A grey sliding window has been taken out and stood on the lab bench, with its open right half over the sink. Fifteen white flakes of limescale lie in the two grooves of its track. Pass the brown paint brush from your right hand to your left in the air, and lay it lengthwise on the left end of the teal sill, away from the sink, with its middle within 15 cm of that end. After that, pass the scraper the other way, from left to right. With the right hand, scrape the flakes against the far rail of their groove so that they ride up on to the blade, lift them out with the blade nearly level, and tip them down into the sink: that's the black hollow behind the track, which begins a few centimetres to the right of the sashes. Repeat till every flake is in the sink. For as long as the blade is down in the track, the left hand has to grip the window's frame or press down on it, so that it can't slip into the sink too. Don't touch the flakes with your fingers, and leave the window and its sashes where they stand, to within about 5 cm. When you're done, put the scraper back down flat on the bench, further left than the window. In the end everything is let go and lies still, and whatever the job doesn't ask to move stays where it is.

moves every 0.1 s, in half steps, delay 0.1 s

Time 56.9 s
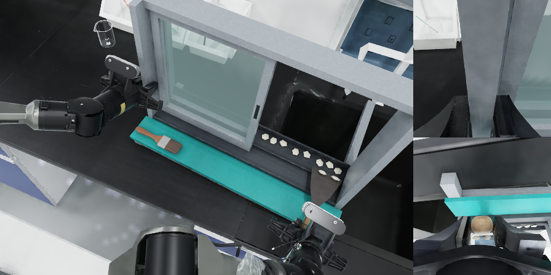C558 R563684309532572561414495550026 L470663393545540580587500451015

R479480548494500502490
R485482552492500501490
R492484551492502501490
R505486552493502499490
R515486550494502496490
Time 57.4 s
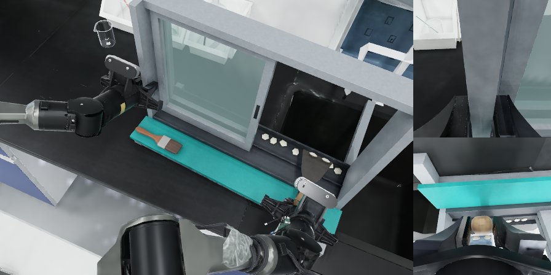C558 R559680320528574561413492549026 L470663393545540580587500451015

R523490549493504494490
R529498548494504496490
R534504549494504496490
R536504548494504496490
R535486541483504501490
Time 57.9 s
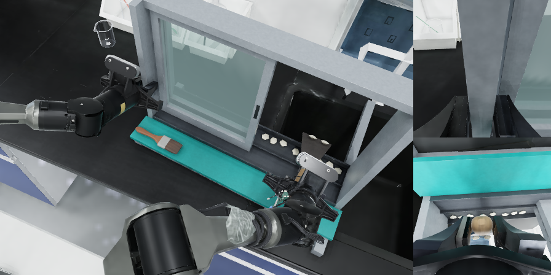C558 R561677331526575560413491549026 L470663393545540580587500451015

R532470534474504505490
R529458522463504509490
R522454517459504511490
R522458510461504510490
R524462509466504506490
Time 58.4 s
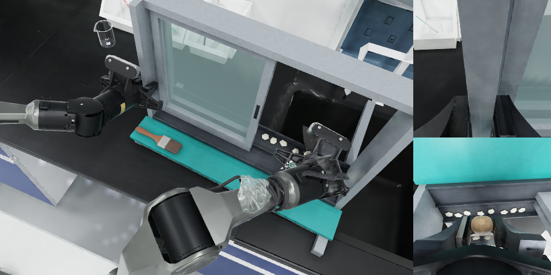C558 R563672337518587546413491549026 L470663393545540580587500451015

R522476506478504501490
R520486502489504494490
R510494483501502487490
R503498466507502482490
R485498454513500479490
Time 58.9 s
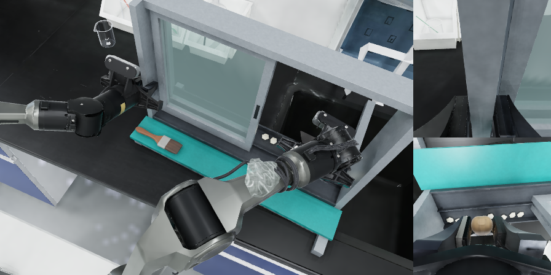C558 R562669337509594532415491552026 L470663393545540580587500451015

R474494450516500476490
R458492472512500477490
R447494492508502479490
R440498506506502482490
R436500514504502485490
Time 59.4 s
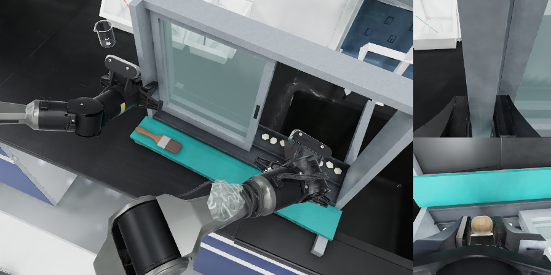C558 R551670328513592537414491551026 L470663393545540580587500451015

R437504516503502486490
R439508515503502486490
R462522512503502486490
R486536508503502486490
R509540507500502485490
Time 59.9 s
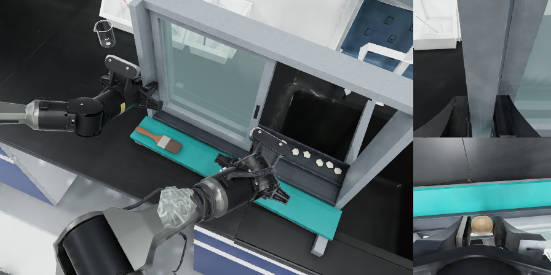C558 R532671330513591538414491550026 L470663393545540580587500451015

R518538507500500485490
R521526508501498487490
R523518508501498487490
R524510509501498487490
R524510509500498489490
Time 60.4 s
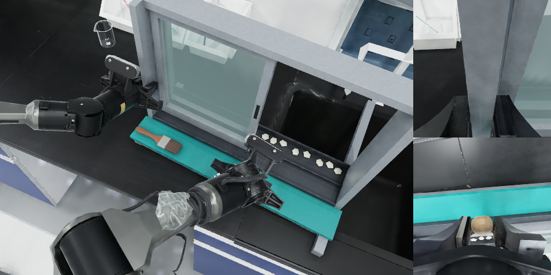C558 R530676330515591538415492553026 L470663393545540580587500451015

R524508509500498489490
R524508509500498489490
R521506508502498488490
R518502506501498491490
R512502502499500494490
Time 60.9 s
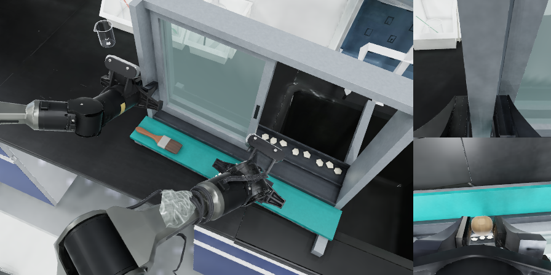C558 R532677331517591539415493552026 L470663393545540580587500451015

R506502499
hold
hold
hold
hold
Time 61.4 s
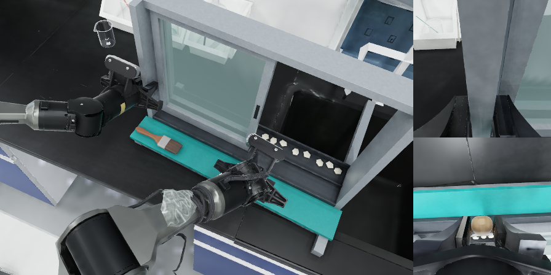C558 R533678331519590539414496551026 L470663393545540580587500451015

R504506505
R507514510502500499490
R508514514
R508512514
R506506515
R507502517
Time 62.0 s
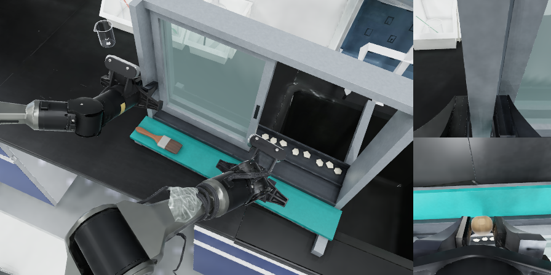C558 R534680332520590538414497551026 L470663393545540580587500451015

R509496520
R509494522
R511494519
R511494519
R511494519
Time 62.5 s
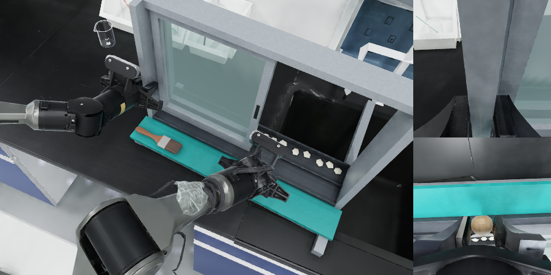C558 R536681336519590538414496551026 L470663393545540580587500451015

R511494519
R511492519
R512492517
R512492517
R512492517
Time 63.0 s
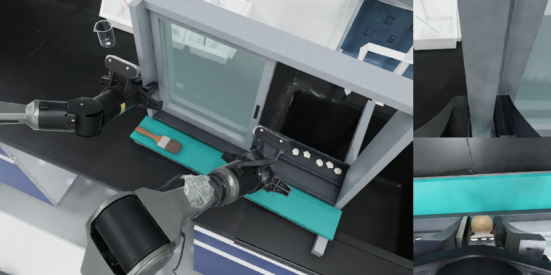C558 R537682339518590539414495551026 L470663393545540580587500451015

R509496516
R506500513
R502510506508500494490
R500518500517500488490
R500526496522500486490
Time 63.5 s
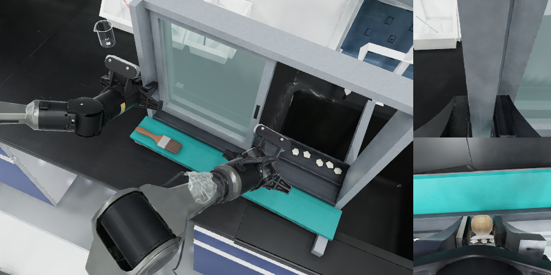C558 R538684341519590539414495552026 L470663393545540580587500451015

R501520497528500484490
R502510499526500485490
R502500499524500485490
R502484499520500487490
R502472499519500488490
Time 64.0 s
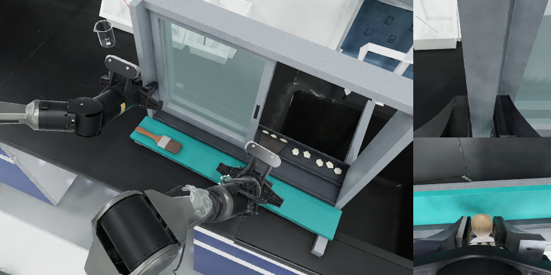C558 R537691340524582551414494551026 L470663393545540580587500451015

R502460499516500491490
R497454499515500494490
R496462500512500497490
R492474501509498501490
R493482503508498503490
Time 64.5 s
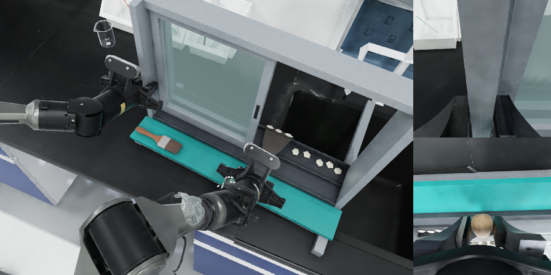C558 R538687339531576557414497551026 L470663393545540580587500451015

R493486503506498504490
R493484503506498504490
R493484505506498504490
R493488505505498502490
R493492505
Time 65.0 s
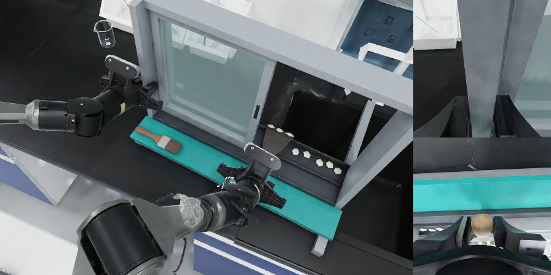C558 R538686339531576558414497551026 L470663393545540580587500451015

R497494503
R497496503
R499498503
hold
hold
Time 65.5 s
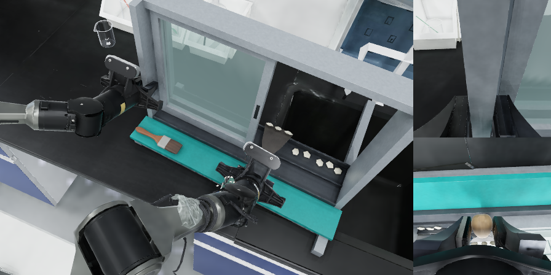C558 R537685339530575559414496550026 L470663393545540580587500451015

R519486498499496498490
R536470498496492495490
R551468487494496496490
R555478476489498500490
R557486471489502505490
R562486471489504505490
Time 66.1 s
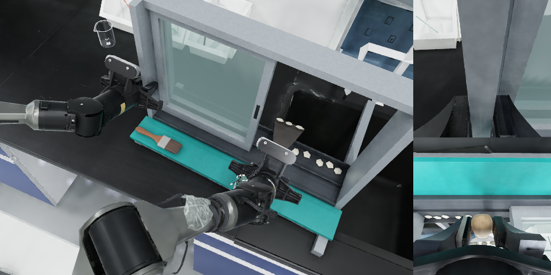C558 R544679338530575559412498547026 L470663393545540580587500451015

R564486477491504504490
R566488482491506504490
R564488497492504501490
R564486507492504497490
R555484518486502497490
